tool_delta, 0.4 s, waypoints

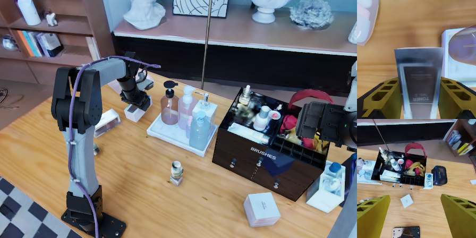R 304 314 272, 32 71 62, 92 -7 -39, 93. L -166 621 671, 12 96 24, 86 2 -51, 50. Camera 705, 0 72 69, 100 0 0

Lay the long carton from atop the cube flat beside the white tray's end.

R500500500500500500501 L499481534503498492457
